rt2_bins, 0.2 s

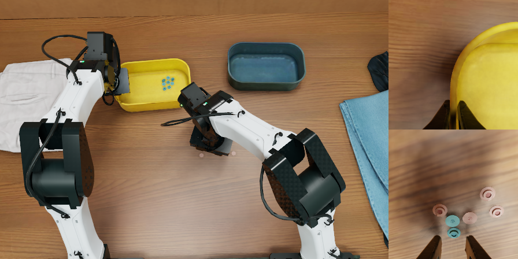R 310 -23 20, -1 -2 -100, -31 -95 2, 19. L 490 242 52, 38 3 -93, 8 -100 0, 4. Camera 31 29 905, 35 -1 -94, -3 -100 0

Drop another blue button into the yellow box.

0 127 128 125 128 128 128 203 128 128 128 128 128 128 252
